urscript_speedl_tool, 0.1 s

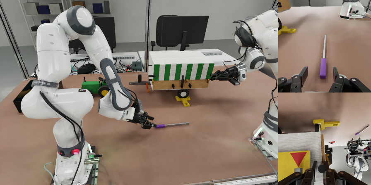R 544 540 1066, -95 31 -8, 8 -3 -100, 16. L 94 679 739, 87 46 16, 18 0 -98, 54. Camera 723, 0 53 85, 100 -1 0

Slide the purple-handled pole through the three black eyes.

speedl(in_tool([0.000, 0.000, 0.000, 0.00, 0.00, 0.00]), a=5) # right
rq_move(205) # right
speedl(in_tool([0.005, -0.001, 0.091, 0.01, 0.02, -0.03]), a=5) # left
rq_move(89) # left
